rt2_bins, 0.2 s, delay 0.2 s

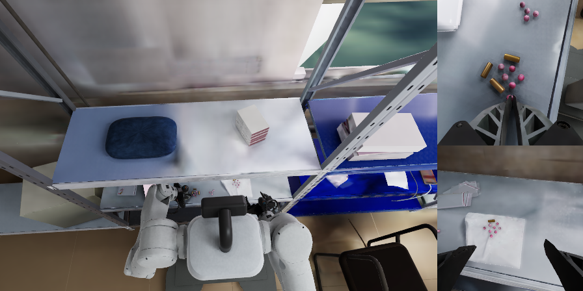R 249 -184 134, 80 16 -58, 19 -98 -1, 82. L 303 163 9, 16 -47 -87, -95 -32 0, 6. Camera -80 22 1329, 47 -3 -88, -6 -100 0

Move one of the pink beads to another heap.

0 128 128 128 128 128 128 0 128 128 132 128 128 128 255
